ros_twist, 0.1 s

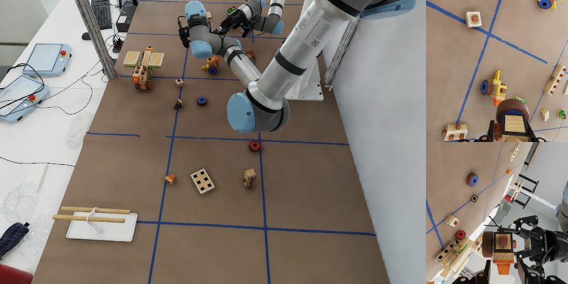R 426 -53 239, 71 68 -16, -25 46 85, 45. L 456 3 218, -11 -54 -83, 34 -81 48, 43. Camera 385 1124 1007, 2 -57 -82, -100 -4 0

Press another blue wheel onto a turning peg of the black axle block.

right_twist: {linear: {x: 0.012, y: 0.015, z: -0.006}, angular: {x: 0.00, y: 0.00, z: 0.00}}
right_gripper: {position: 0.046}
left_twist: {linear: {x: 0.000, y: 0.000, z: 0.000}, angular: {x: 0.00, y: 0.00, z: 0.00}}
left_gripper: {position: 0.003}
